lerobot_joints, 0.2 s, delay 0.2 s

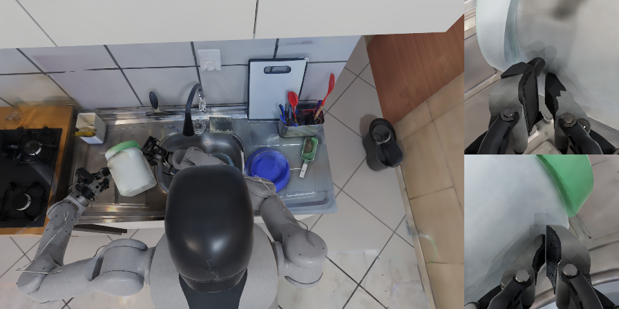R joints -33 -103 13 -44 -33 -14 11, 437 322 88, 25 91 -33, 91 -34 -25, 0. L joints 106 -23 -80 -71 58 -37 48, 371 464 88, 78 -59 -21, -61 -79 -6, 0. Camera 43 -48 1237, 31 -1 -95, -4 -100 0
{"right_j1.pos": -32.6, "right_j2.pos": -103.4, "right_j3.pos": 13.5, "right_j4.pos": -43.9, "right_j5.pos": -32.7, "right_j6.pos": -13.7, "right_j7.pos": 11.0, "right_grip.pos": 0, "left_j1.pos": 106.3, "left_j2.pos": -23.0, "left_j3.pos": -80.1, "left_j4.pos": -70.8, "left_j5.pos": 57.9, "left_j6.pos": -36.8, "left_j7.pos": 47.7, "left_grip.pos": 0}

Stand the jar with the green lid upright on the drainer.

{"right_j1.pos": -32.9, "right_j2.pos": -104.5, "right_j3.pos": 13.4, "right_j4.pos": -46.0, "right_j5.pos": -32.4, "right_j6.pos": -13.0, "right_j7.pos": 11.1, "right_grip.pos": 0, "left_j1.pos": 105.2, "left_j2.pos": -23.1, "left_j3.pos": -80.2, "left_j4.pos": -71.5, "left_j5.pos": 58.2, "left_j6.pos": -37.8, "left_j7.pos": 48.5, "left_grip.pos": 0}
